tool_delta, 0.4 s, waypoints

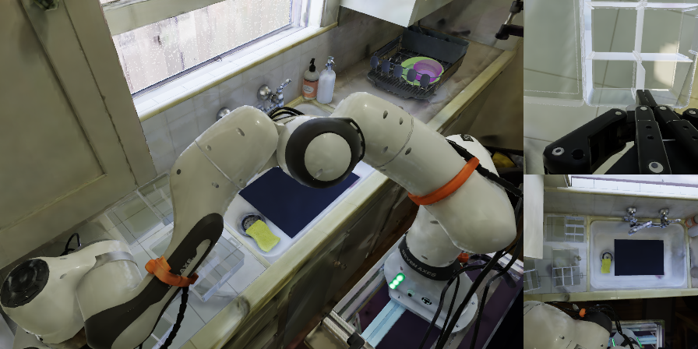R -331 781 215, -1 100 1, 83 1 -55, 1. Camera 868, 0 73 69, 100 0 0

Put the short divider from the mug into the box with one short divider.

R499502503500500500499
